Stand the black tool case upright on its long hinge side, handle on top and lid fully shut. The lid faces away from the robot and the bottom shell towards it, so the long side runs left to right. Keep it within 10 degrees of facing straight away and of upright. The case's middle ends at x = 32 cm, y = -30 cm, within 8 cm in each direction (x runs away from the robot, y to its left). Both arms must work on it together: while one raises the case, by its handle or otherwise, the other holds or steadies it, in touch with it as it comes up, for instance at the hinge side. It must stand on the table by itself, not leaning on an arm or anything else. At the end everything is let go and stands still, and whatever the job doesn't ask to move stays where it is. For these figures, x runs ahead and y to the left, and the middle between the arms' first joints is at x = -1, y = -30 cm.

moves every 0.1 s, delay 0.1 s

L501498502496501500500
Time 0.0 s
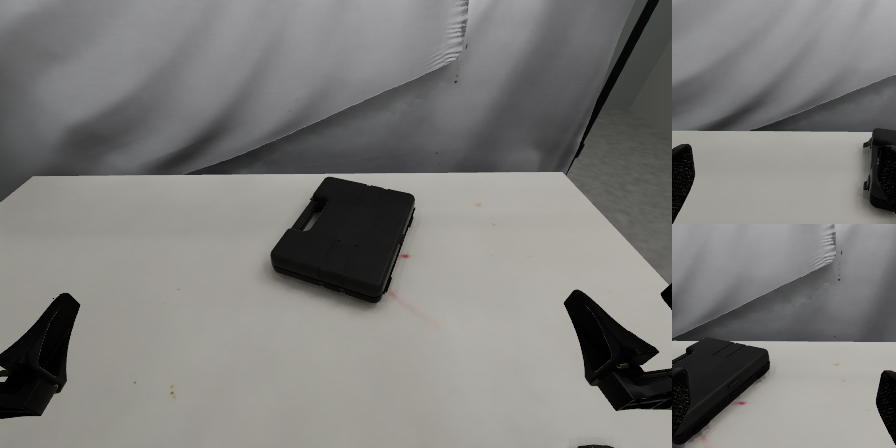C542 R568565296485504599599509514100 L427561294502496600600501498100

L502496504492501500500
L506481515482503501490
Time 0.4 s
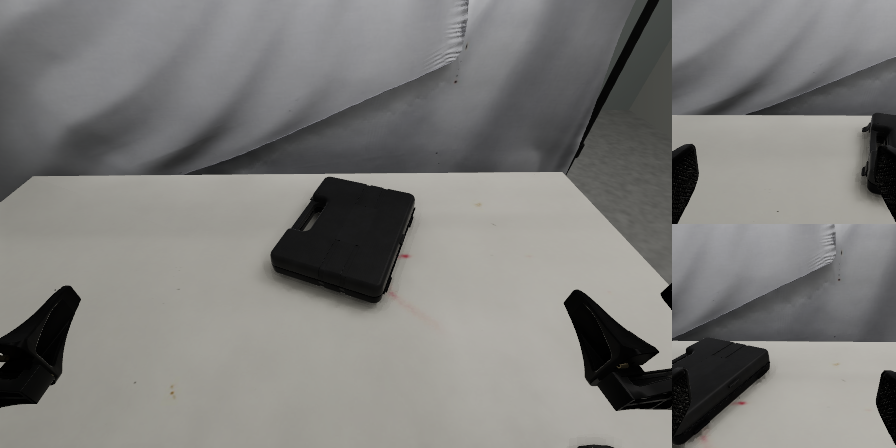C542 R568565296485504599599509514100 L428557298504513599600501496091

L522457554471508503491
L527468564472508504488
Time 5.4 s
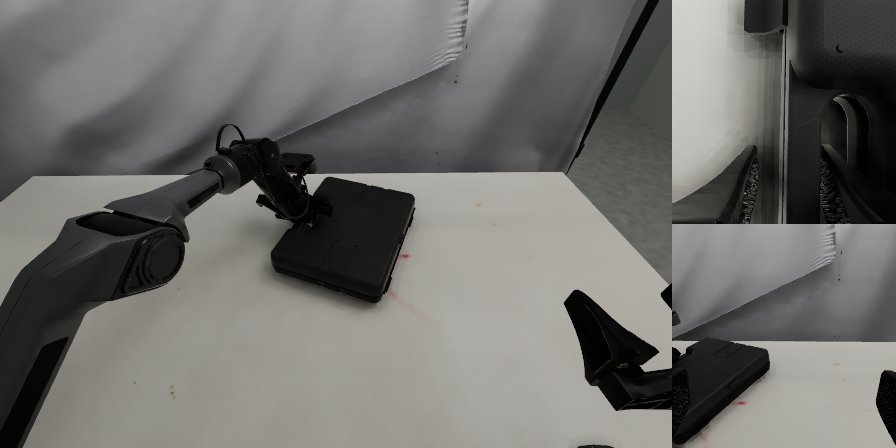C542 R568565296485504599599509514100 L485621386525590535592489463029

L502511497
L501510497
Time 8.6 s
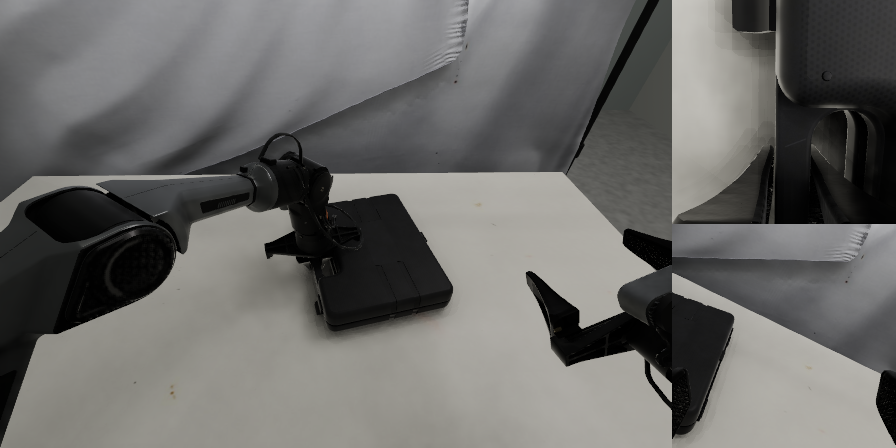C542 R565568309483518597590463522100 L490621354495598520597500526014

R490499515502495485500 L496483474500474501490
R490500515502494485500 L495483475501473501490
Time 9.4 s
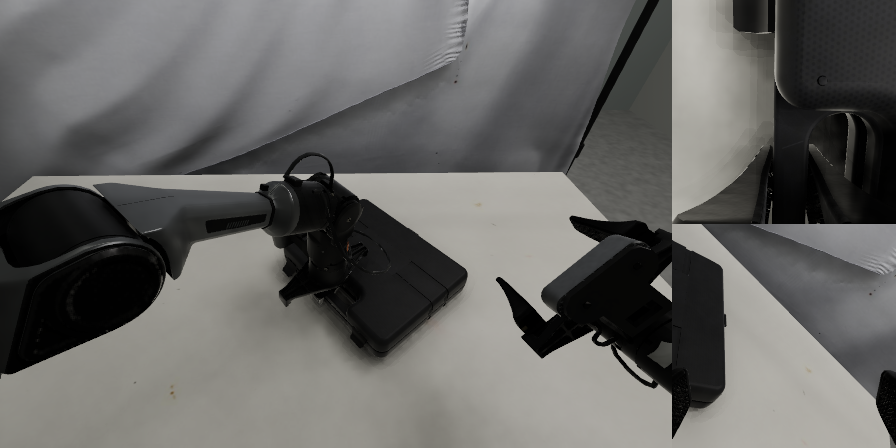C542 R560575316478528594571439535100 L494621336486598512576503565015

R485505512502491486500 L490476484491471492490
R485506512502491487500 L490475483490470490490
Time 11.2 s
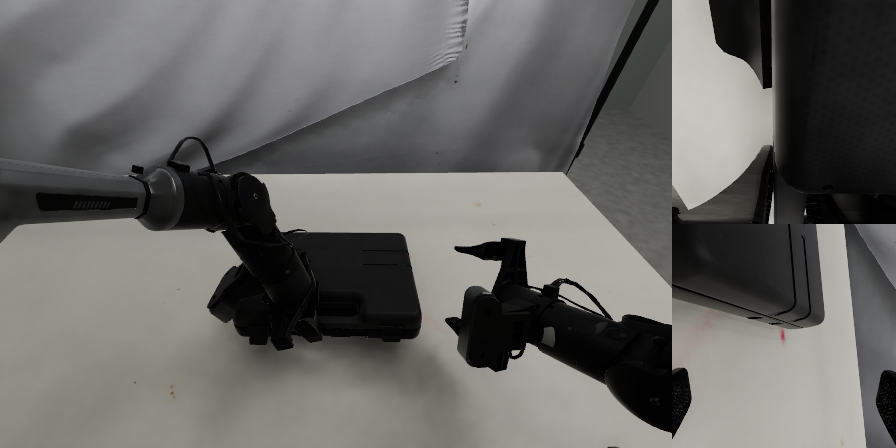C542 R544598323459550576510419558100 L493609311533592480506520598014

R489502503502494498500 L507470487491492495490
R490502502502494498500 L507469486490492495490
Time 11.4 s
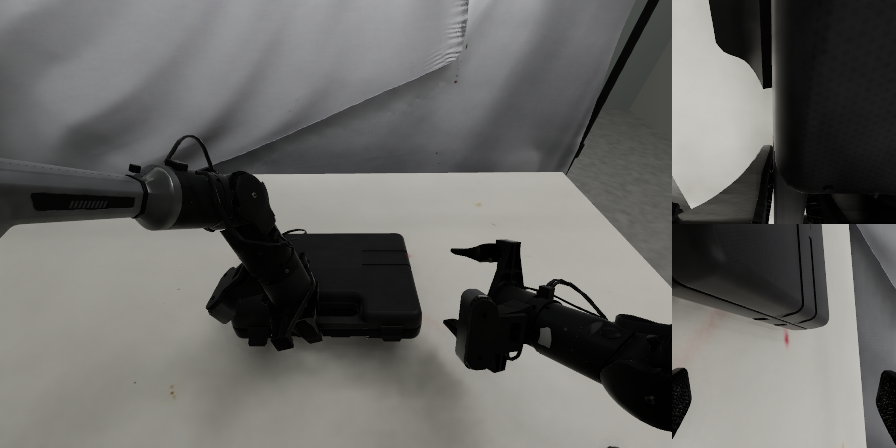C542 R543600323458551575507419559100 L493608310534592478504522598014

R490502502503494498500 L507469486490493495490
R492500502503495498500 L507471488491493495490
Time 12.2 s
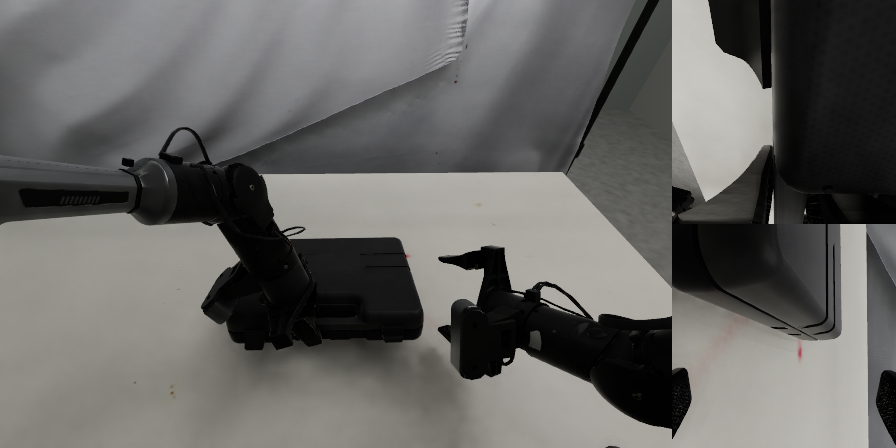C542 R541603322455553572499419559100 L493605308534590474502527596014

R496496504503499501500 L507475492494494495490
R497495504 L507475492494494495490
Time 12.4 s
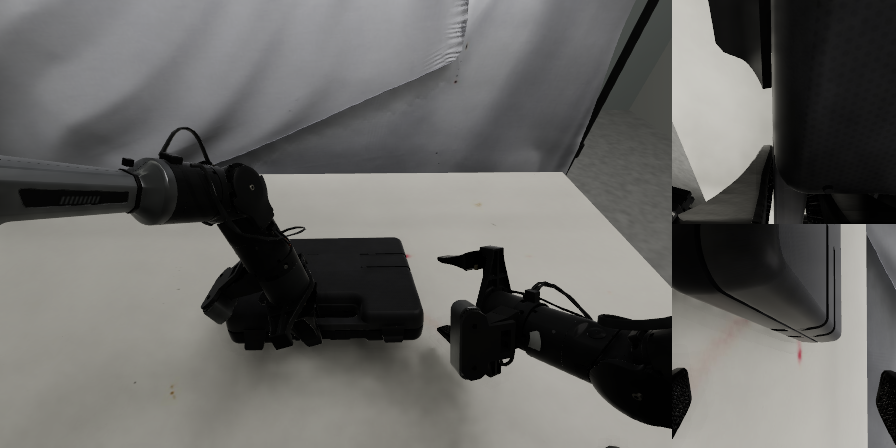C542 R540603322455553572499419559100 L493605307534590473502528596014

R498496503 L506478493495496495490
R498498502 L505484497498498496490
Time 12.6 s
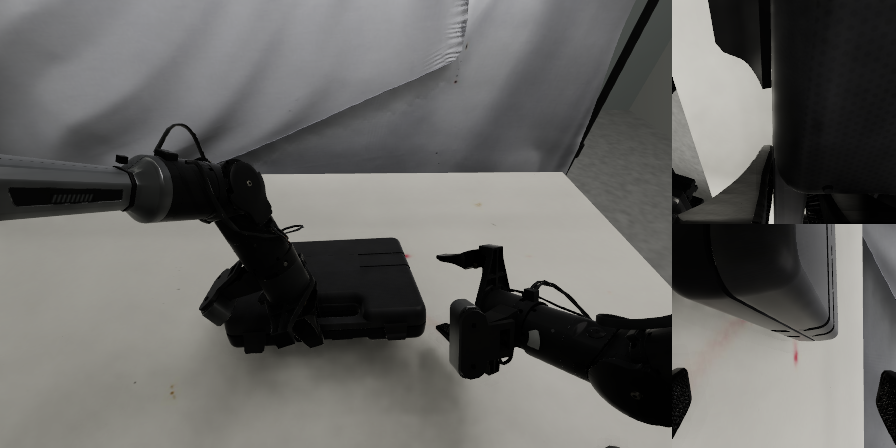C542 R540602323454552572499418558100 L494602305537588470498533594014

L504490502
L503494505503501498490
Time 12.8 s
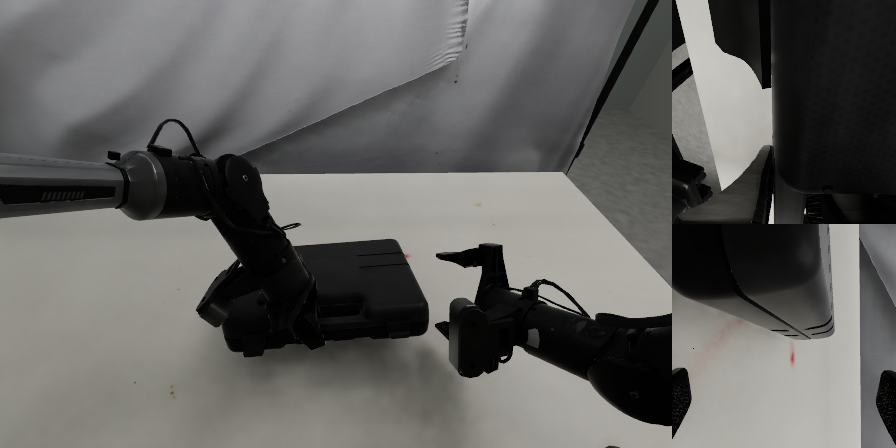C542 R540602323454551573499418557100 L495601304538587468497535593014

L502496506504502499490
L501497506504502499490
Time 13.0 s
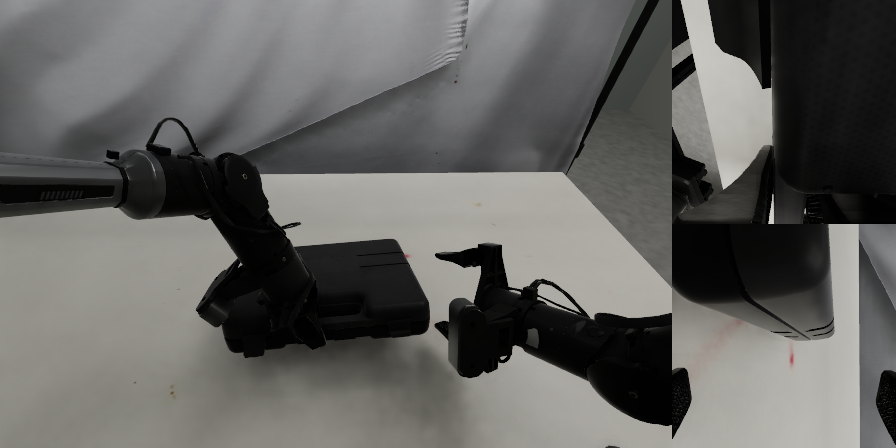C542 R540602323454551573499418557100 L495600304538587468497536593014

L501497506504502499490
L501498506504501499490
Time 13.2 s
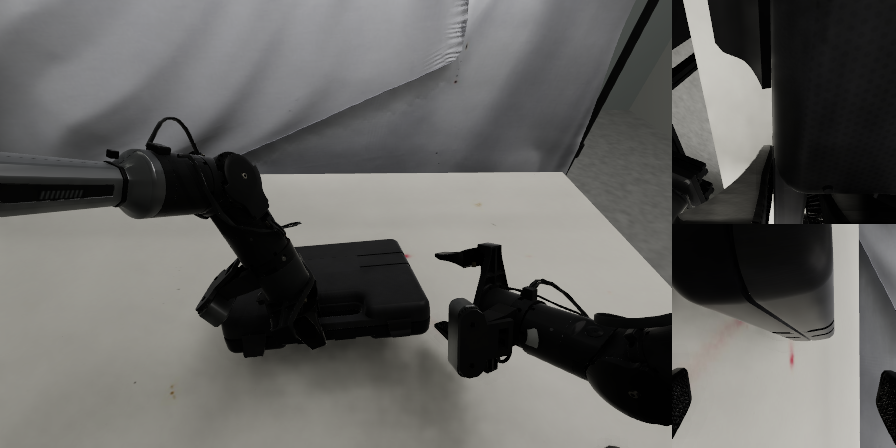C542 R539602323454551573499418557100 L495600304538587468497536593014

L501498505504502499490
R492501496502499501500 L501498505504502499490
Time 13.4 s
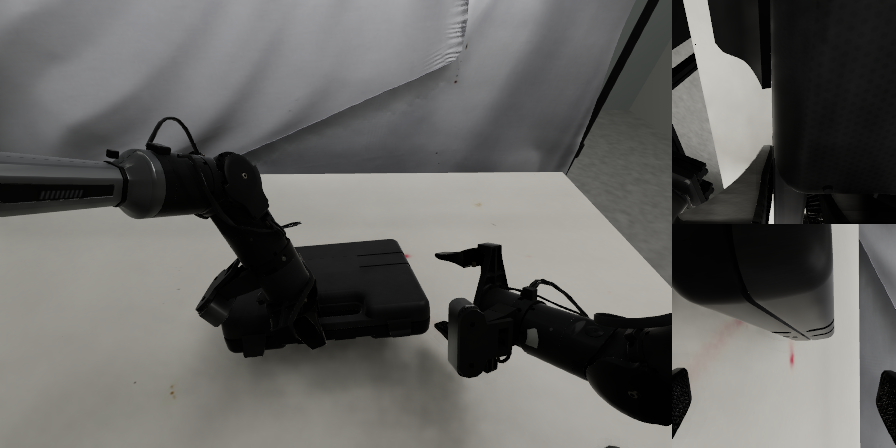C542 R539602323454551573499418557100 L495600304538587468497536593014

R483503492504498501500 L501498505504501499490
R471501488505498501500 L501498505504501499490
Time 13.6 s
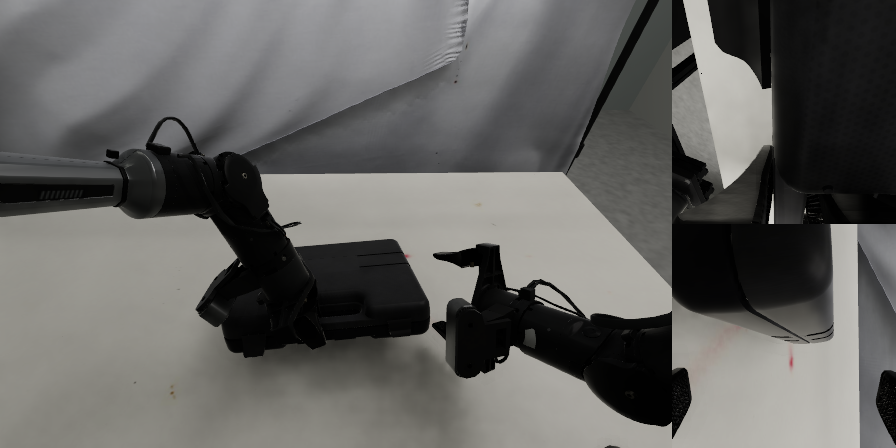C542 R538602323453550573499417556100 L495600304538587468497536593014

R466500484505498501500 L501499505503501499490
R468499485504499501500 L501499504503501499490
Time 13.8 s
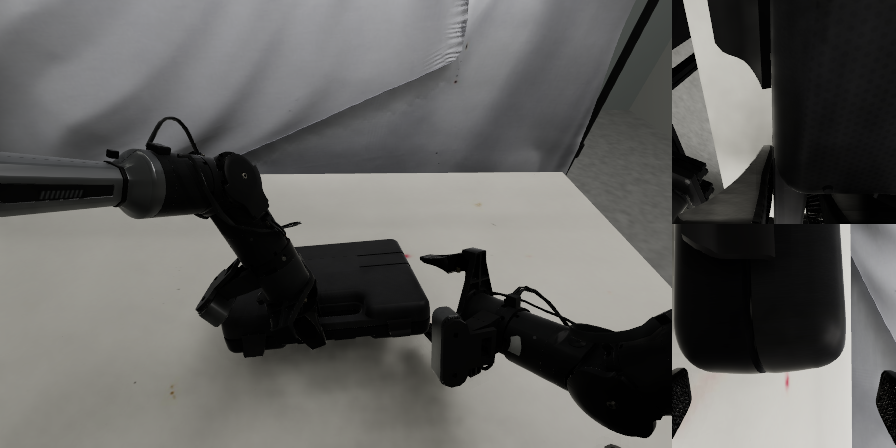C542 R530601320450546574498415552100 L495600304538587468497536593014

R472498488503499501492 L501498504503501499490
R476498490502499501492 L500498503
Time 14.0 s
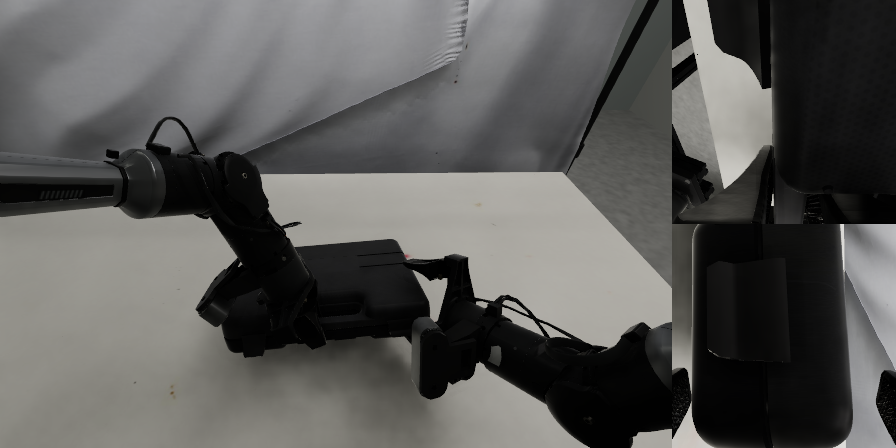C542 R526601319449544574498414551098 L495600304538587468497536593014

R479497493 L500499503
R484496496 L500499503
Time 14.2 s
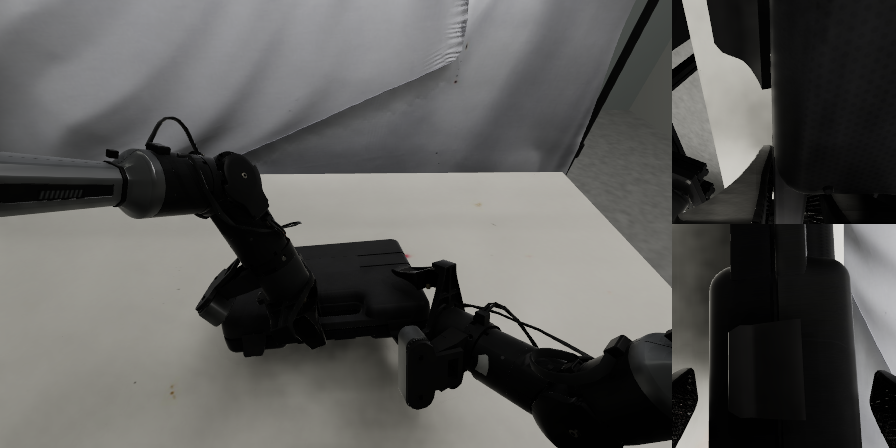C542 R522601317449544574498413550093 L495600304538587468498536593015

R487496497501500501484 L501499502
R489498497501500500484
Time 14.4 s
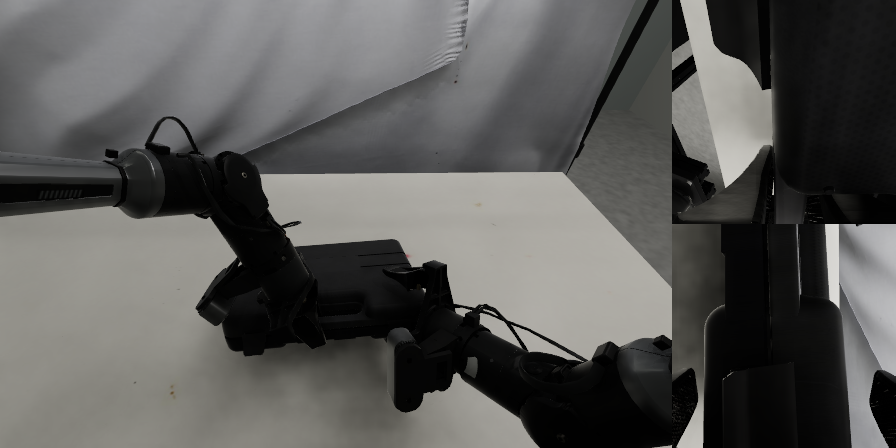C542 R518599316448542574499412548085 L495600304538587468498535594015

R492500497500500500491
R496500499500500500460 L500502502
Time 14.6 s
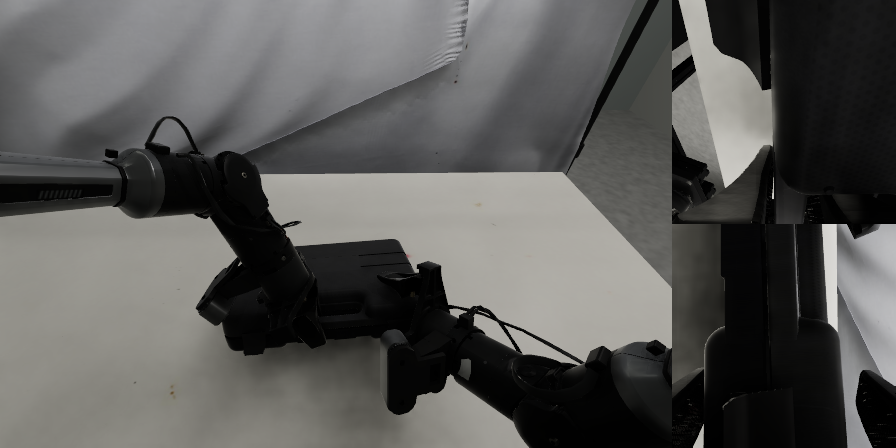C542 R517599316448542575498412548077 L495600304538587468498535594015

R499501500500500500460 L500504501
R500501500500500500460 L500507501
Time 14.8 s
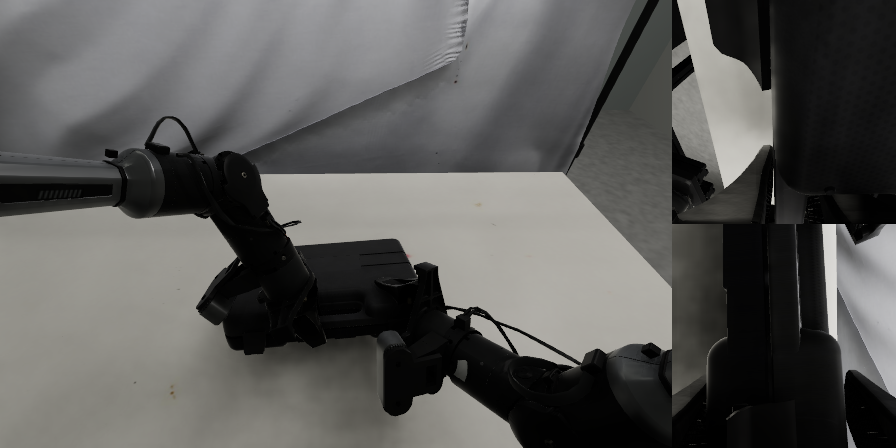C542 R517600316448542575499412548058 L495600304539587469498534594015

R500499500500500500460 L500510499
R499499499500500500460 L499511499
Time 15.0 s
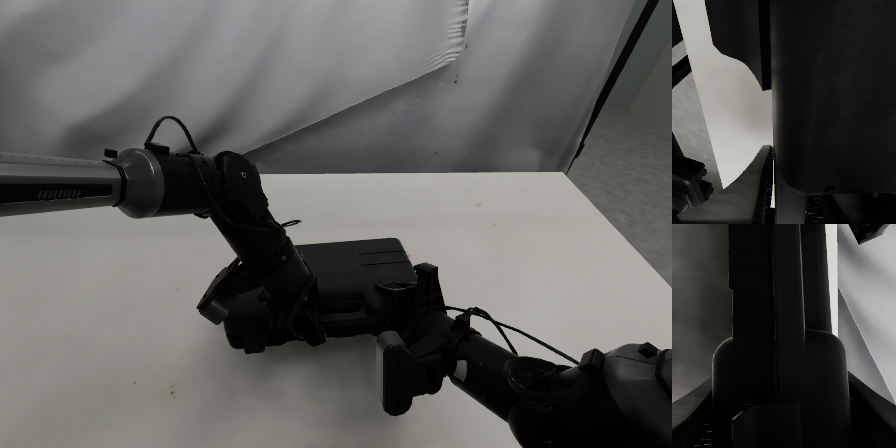C542 R517600316448542575498412548054 L495600305539587470499534594015

R499500499500500500460 L499512499
L499513499
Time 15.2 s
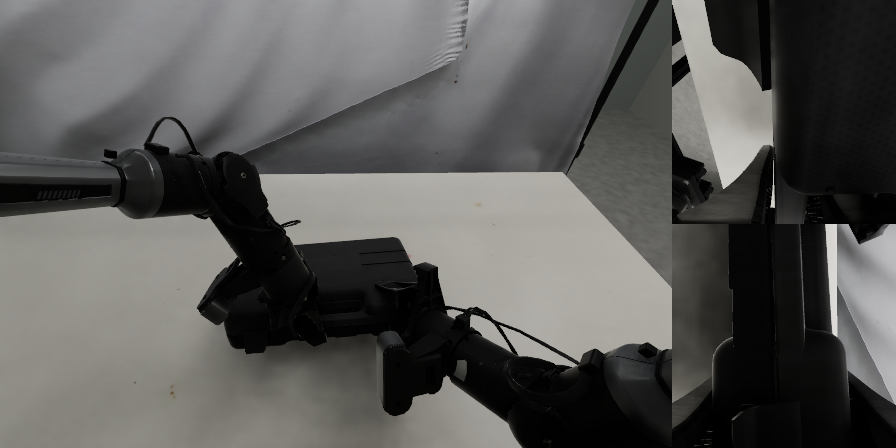C542 R517600316448542575498412547054 L495600305539587470499533594015

L499512499
L499512499
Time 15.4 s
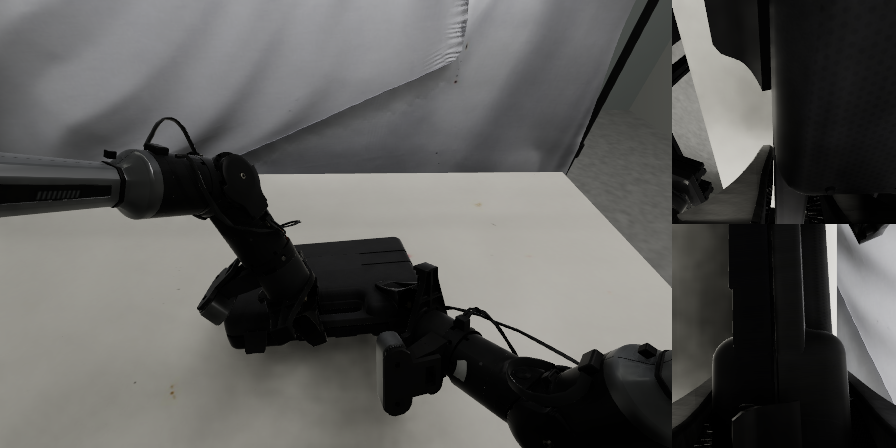C542 R517600316449542575498412547054 L495600305539587470499533594015

L499512499
L499512499
L499512499
L499511499
L499511499
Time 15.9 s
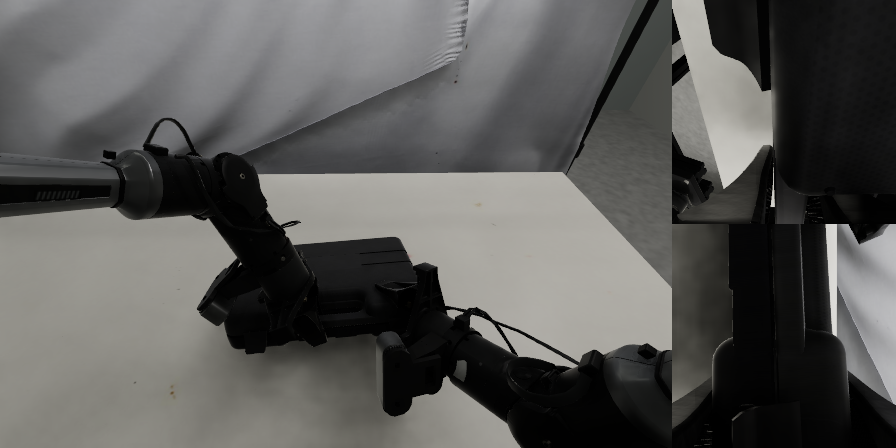C542 R517600316449542575498412547054 L495600305540587470499533594015

L499510499
L498510499
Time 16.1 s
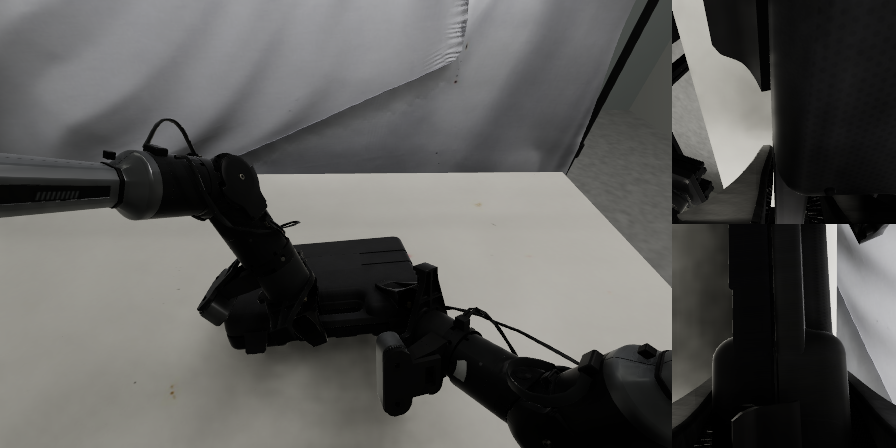C542 R517600316449542575497412547054 L495600305540587470499533594015

R500497500497500501490 L498504499499500502514
R500494500495501501490 L499498500501500501500
R500489500493501500490 L498490499502499500507
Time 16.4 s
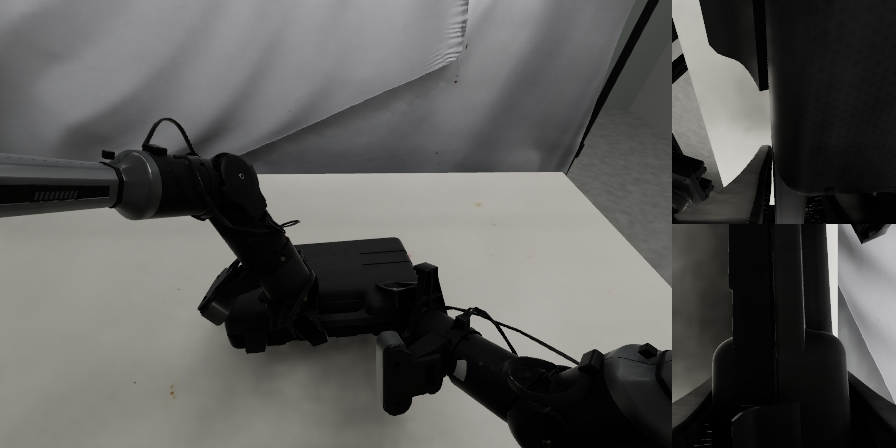C542 R517600316450544574502415552054 L497598307543587475502527596027

R498482500495499496490 L493489491498497503500
R498477497493497496490 L489486487498496504505
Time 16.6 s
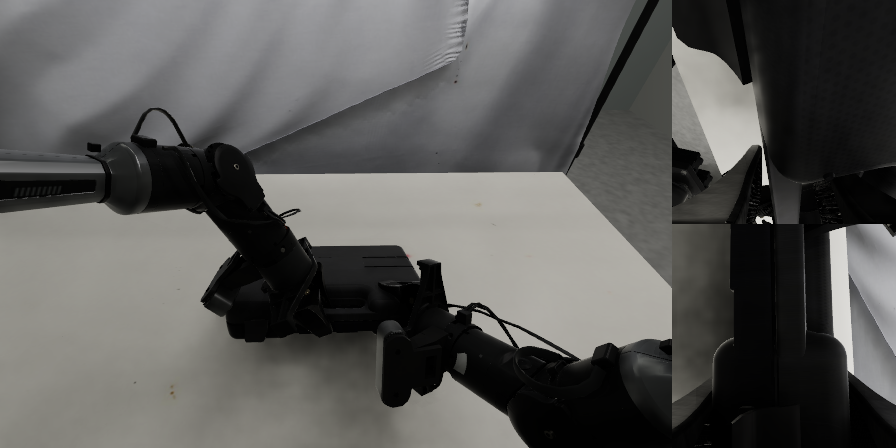C542 R517599316451547573503417556053 L498596308544587477504524597026

R498475495492496496490 L486484483499495504507
R498473493490496497490 L484485479501495504514
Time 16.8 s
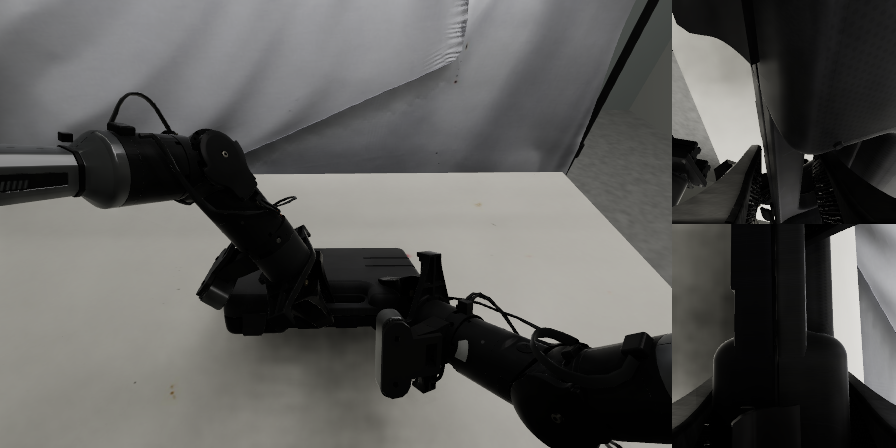C542 R517597315451553570503421561053 L498590309548586483503517598029

R497471494489496497490 L481491473501496505510
R498469495488496498490 L479498472501497507513
